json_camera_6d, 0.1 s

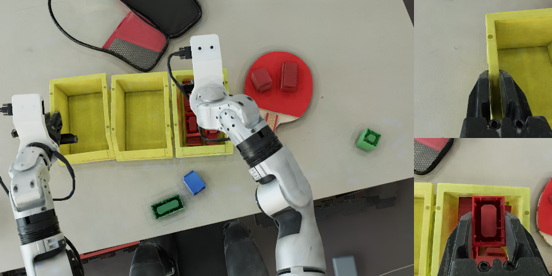R -7 -110 786, -10 -39 91, 99 -10 7, 31. L -314 -47 807, -8 -61 79, 100 -10 2, 11. Camera 838, 0 -26 -96
{"right": {"position": [-0.007, -0.110, 0.786], "rotation": [-0.068, -0.914, -0.401, 0.992, -0.103, 0.067], "gripper": 0.031}, "left": {"position": [-0.314, -0.047, 0.807], "rotation": [-0.063, -0.783, -0.619, 0.995, -0.097, 0.022], "gripper": 0.011}}

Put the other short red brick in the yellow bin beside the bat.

{"right": {"position": [-0.019, -0.106, 0.787], "rotation": [-0.051, -0.910, -0.412, 0.993, -0.092, 0.079], "gripper": 0.000}, "left": {"position": [-0.314, -0.047, 0.807], "rotation": [-0.062, -0.782, -0.620, 0.995, -0.095, 0.021], "gripper": 0.000}}
